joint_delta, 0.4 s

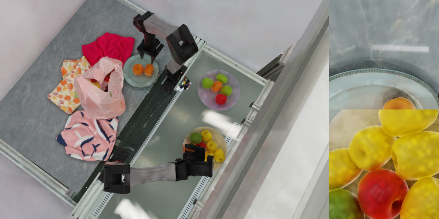R joints 36 106 76 -29 -19 13, 300 -10 64, 20 54 -82, 51 -77 -38, 74. L joints 165 77 51 -71 -8 72, -175 285 73, 9 -16 -98, 100 5 9, 64. Camera 170 -58 1053, -10 16 -98, 84 55 0

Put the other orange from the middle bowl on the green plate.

R501504501497496498500 L410402614375421413499
